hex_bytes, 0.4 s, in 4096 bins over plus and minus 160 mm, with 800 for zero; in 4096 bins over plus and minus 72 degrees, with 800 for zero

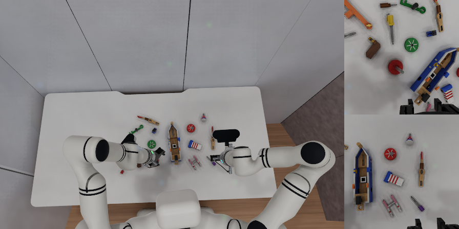R 199 1145 219, -5 98 19, 100 3 8, 30. L -57 1184 226, 26 96 13, 62 -27 73, 41. Camera 1350, 0 94 34, 100 0 0

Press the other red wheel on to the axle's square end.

80080080080080080085370195A9B77E06FC4A258D
